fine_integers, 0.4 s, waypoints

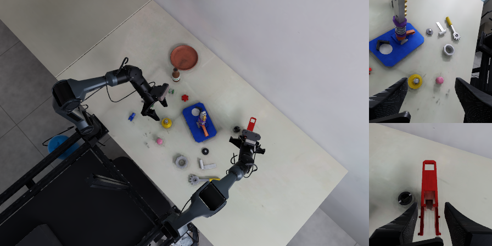R 515 -254 69, 64 30 -71, 43 -90 0, 44. L 282 90 192, 1 -65 -76, -87 -38 31, 78. Camera 105 -255 1337, 18 20 -96, 73 -68 0
51520,-25397,6870,-26888,-6071,-11157,4350,28236,9031,19197,21600,-12577,4763,7755

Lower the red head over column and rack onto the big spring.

53293,-24107,4858,-26911,-6200,-11101,4232,28239,9027,19180,21598,-12575,4761,7811
